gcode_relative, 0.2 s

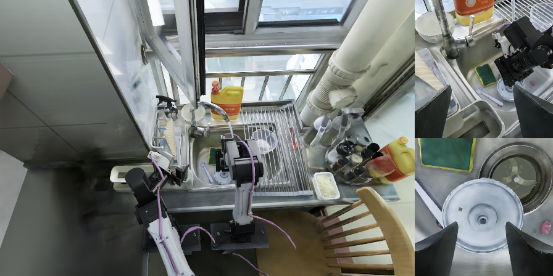R 328 -107 -108, 40 3 -91, -1 -100 -4, 54. L 232 91 209, 81 -57 -14, -58 -82 1, 69. Camera -114 -4 982, 50 -2 -87, -4 -100 0

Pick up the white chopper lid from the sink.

T1 G91 G1 X0.2 Y0.0 Z-6.1 A-0.1 B0.4 C0.0 S53.8
T2 G91 G1 X0.0 Y0.0 Z0.0 A0.0 B0.0 C0.0 S70.5
